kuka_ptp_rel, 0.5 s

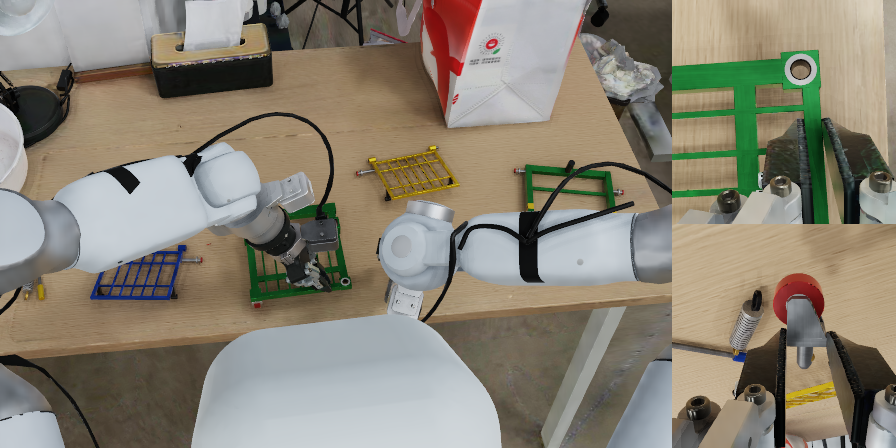R joints 49 50 -96 109 -27 -12 -55, 572 -179 65, 59 -8 -80, 31 94 13, 17. L joints -47 -73 100 -76 -78 22 40, 541 -52 42, 1 -45 -89, -100 -3 0, 8. Camera -122 22 1037, 62 -8 -78, -13 -99 0

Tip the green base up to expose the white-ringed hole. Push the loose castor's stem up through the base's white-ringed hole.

R: PTP_REL {A1 -0.33, A2 -2.80, A3 -6.01, A4 8.15, A5 -21.18, A6 -2.07, A7 5.59}
R: GRIP(0.0)
L: PTP_REL {A1 0.74, A2 6.35, A3 -0.95, A4 -2.67, A5 -0.17, A6 -6.90, A7 -0.21}
L: GRIP(0.0)
